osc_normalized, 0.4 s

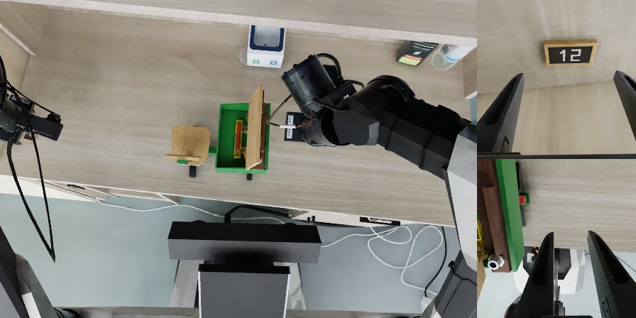R 355 -128 226, 28 3 -96, -4 -100 -4, 27. L 408 531 44, 7 26 -96, -97 25 0, 74. Camera 152 -2 830, 23 0 -97, 2 -100 0

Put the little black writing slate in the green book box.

[0.000, 0.000, 0.000, 0.000, 0.000, 0.000, 0.48, 0.008, 0.041, -0.134, -0.006, -0.014, -0.004, -0.40]
